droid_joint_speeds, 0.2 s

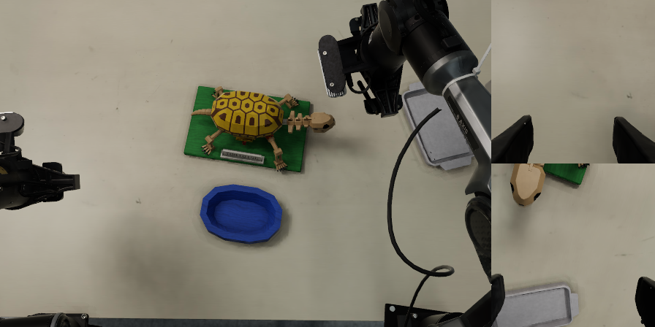R joints 17 105 -88 -4 65 -81, 393 -188 176, 21 0 -98, 97 15 21, 99. L joints 5 60 -43 -4 58 5, 219 304 185, 35 -1 -94, 3 -100 2, 58. Camera 7 -7 865, 33 1 -94, 0 -100 -1

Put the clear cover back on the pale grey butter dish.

[-0.70, 0.20, -0.11, 0.24, -0.02, 0.30, 0.00, 0.01, -0.01, 0.02, -0.02, -0.01, 0.05, 0.40]
